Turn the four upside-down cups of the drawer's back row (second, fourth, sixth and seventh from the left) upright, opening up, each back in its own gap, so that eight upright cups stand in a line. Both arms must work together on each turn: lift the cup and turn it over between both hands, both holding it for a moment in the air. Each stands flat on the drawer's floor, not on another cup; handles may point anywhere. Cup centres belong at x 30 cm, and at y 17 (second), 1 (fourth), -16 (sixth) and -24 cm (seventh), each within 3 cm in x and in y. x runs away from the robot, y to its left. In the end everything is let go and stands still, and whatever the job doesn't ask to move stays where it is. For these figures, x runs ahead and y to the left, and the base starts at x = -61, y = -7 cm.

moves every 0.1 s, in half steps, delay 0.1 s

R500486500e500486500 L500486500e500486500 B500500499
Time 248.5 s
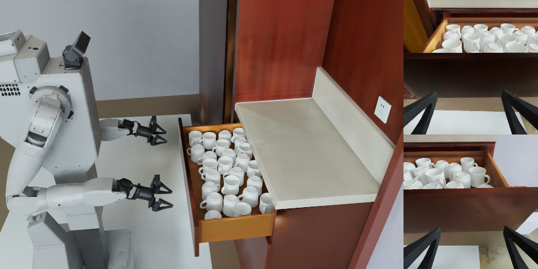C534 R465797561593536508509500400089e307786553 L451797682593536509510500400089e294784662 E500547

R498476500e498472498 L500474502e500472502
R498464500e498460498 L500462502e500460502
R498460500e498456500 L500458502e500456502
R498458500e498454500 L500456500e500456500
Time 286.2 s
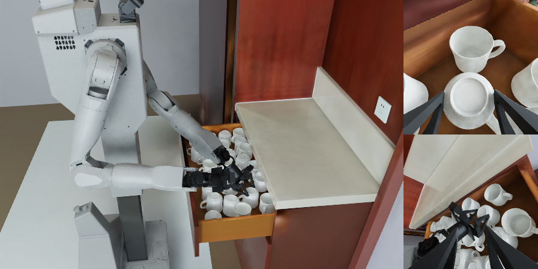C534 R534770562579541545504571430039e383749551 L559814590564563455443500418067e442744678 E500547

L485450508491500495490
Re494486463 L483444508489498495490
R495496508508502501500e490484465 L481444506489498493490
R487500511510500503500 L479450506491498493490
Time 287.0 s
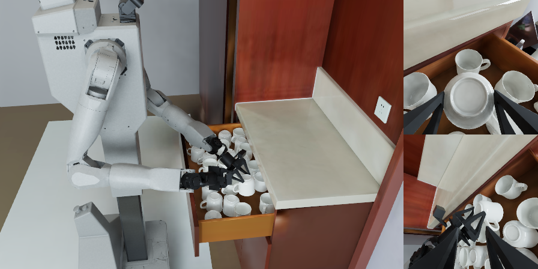C534 R528769571579528555501588452039e378748553 L551791592571548448446489416067e430749691 E500547

R447502562555502510500 L454416533448504498490
R449498557557504510500 L458448556441514505490e432510553
R450496569561504511500e454486535 L468460573441514507490e440504550
R448498571561504511500e454480517 L469460575441512507490
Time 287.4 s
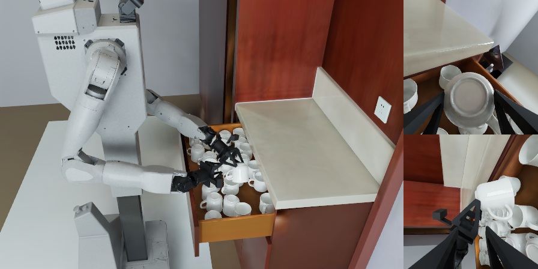C534 R519766584578508562496600492039e369746561 L544777602566524429442456431067e418751700 E500547

R447504562557502512500 L463450564439516507490
R450504547555504512500 L465446562439518505490
R481498562545504509500e485492512 L473450561445514506490
R506496573533502508500e507500495 L479460560451512507490
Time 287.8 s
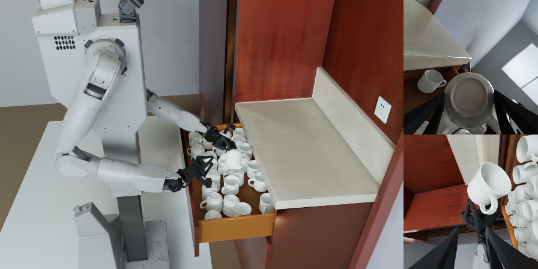C534 R510766597579489560489594531039e364745566 L537767615556494417439430464067e411751707 E500547

R523498545512500503500 L481470542463510504490
R541488513 L483478528475506503490e483502494
R529490509e524506485 L490486513488504503490e487502490
R512496503e512500481 L496488502492500499490
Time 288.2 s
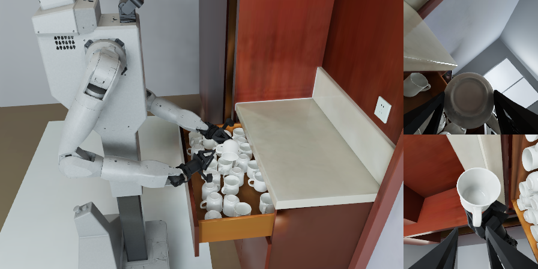C534 R515765604580486559490593536039e366746566 L535764623553480417440423480067e409751708 E500547

L495490493
R501504494 L497486494
L496488496
L496488498
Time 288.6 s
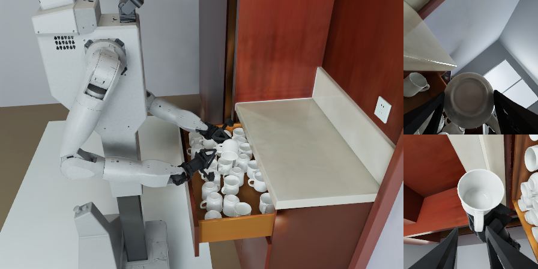C534 R515765604579486560489593536039e367746565 L534764622552480417440423481067e408751707 E500547

L498490498
L498492500
L500494500
L500494500
